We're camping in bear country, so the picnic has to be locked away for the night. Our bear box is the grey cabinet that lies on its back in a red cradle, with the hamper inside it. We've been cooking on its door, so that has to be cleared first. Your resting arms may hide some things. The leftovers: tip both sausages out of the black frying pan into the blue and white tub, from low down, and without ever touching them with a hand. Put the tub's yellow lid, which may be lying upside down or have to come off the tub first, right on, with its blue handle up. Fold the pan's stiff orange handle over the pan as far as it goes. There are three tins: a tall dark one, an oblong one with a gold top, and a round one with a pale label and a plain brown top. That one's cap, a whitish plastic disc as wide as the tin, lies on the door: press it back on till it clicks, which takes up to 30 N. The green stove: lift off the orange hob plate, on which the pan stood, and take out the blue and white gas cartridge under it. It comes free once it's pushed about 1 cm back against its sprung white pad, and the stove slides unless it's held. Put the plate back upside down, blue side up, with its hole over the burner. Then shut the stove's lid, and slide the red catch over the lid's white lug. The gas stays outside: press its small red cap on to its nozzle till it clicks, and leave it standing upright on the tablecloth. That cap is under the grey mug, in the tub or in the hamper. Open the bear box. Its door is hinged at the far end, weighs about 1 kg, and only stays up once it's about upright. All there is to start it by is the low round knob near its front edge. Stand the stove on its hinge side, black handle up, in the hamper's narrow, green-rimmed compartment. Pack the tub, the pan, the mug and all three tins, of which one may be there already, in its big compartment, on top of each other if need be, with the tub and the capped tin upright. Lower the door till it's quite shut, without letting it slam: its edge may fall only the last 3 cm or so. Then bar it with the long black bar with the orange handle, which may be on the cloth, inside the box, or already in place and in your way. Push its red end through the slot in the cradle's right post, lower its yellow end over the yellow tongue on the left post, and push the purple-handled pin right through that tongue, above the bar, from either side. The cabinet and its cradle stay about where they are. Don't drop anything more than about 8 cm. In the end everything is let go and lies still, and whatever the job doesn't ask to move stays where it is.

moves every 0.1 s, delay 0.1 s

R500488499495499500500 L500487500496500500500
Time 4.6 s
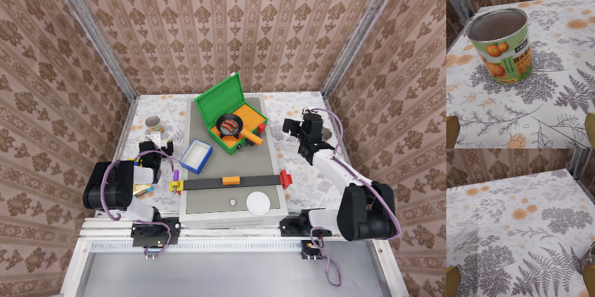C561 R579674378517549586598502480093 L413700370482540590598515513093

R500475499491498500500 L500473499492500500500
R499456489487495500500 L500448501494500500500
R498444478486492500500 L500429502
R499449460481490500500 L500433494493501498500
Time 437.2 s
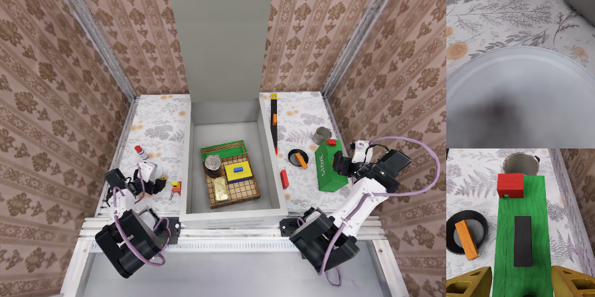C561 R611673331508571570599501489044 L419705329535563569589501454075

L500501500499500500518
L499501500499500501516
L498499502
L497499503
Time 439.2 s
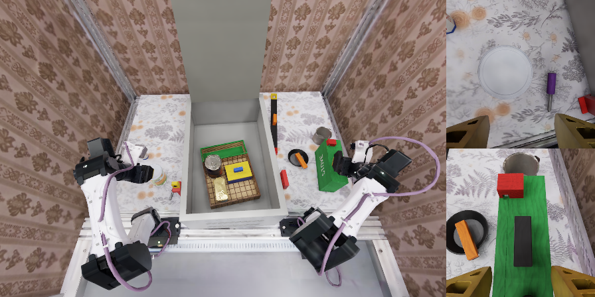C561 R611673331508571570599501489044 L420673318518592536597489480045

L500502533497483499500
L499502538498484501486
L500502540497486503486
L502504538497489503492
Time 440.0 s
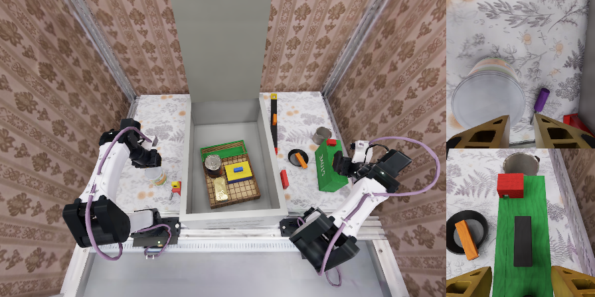C561 R611673331508571570599501489044 L424683330514598513599486502017

L488503496492494508491
L489502494491495508500
L490502494491496507500
L491500495493496506500
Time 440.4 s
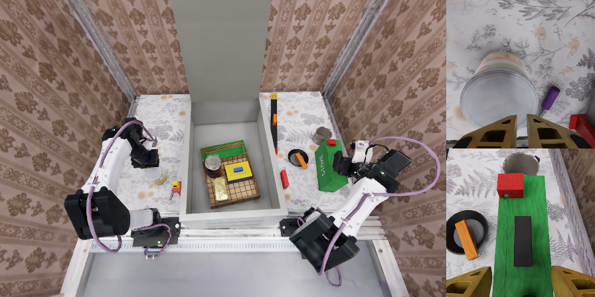C561 R611673331508571570599501489044 L422685329509599505599491506007

L491500495493496506493
L492500495493497506493
L491501495493497505500
L492500495493497505500
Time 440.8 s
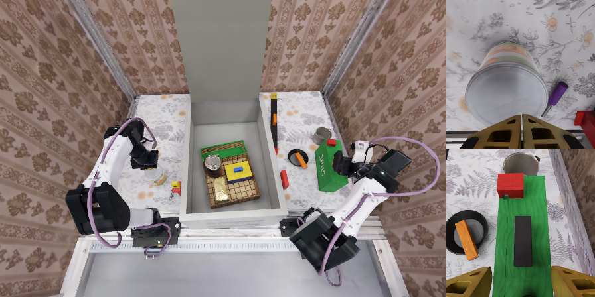C561 R611673331508571570599501489044 L420687328505600499600495508000

L493498496495497504500
L494497498497497504500
L495496499498497503500
L495496499498498503500
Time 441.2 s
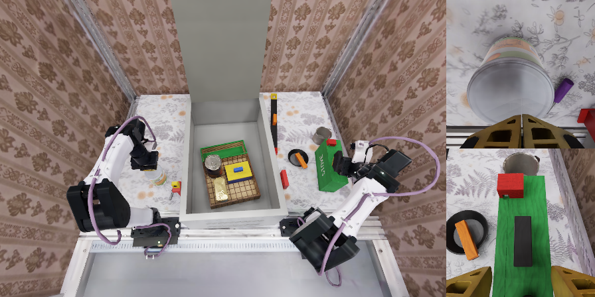C561 R611673331508571570599501489044 L420688327504600495600496509000

L496496499498498503500
L496497500499498503500
L498499499
hold
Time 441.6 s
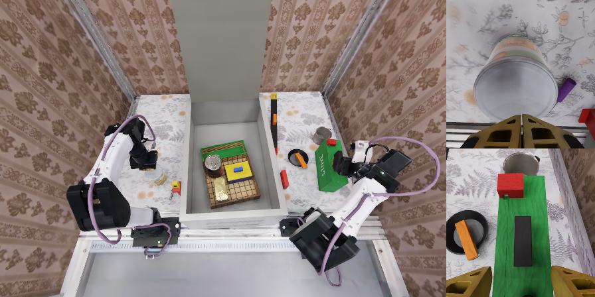C561 R611673331508571570599501489044 L419687327502600495599499511000

hold
hold
hold
hold
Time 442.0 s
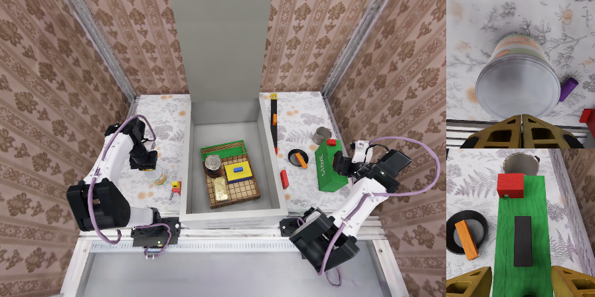C561 R611673331508571570599501489044 L419687326501600494599500511000

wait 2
L499504501
L499507501501500499500
L498512500
L497515500501499499500
L498517500
L497515503
L497514504
L497515505
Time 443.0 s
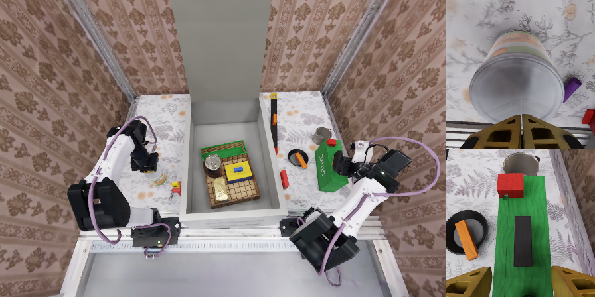C561 R611673331508571570599501489044 L419690325501600492599500511000

L497515504502499500500
L497514504
L497512504
L497510503
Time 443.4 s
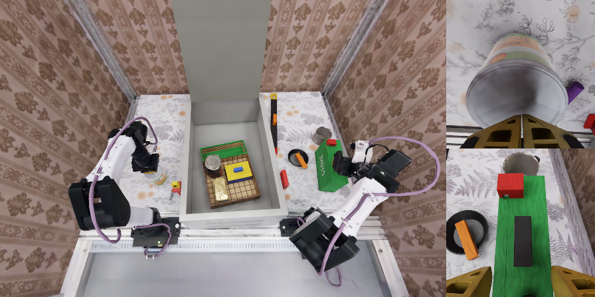C561 R611673331508571570599501489044 L419692326501600493599500511000

L497508503
L498508502
L498508502
L497508502
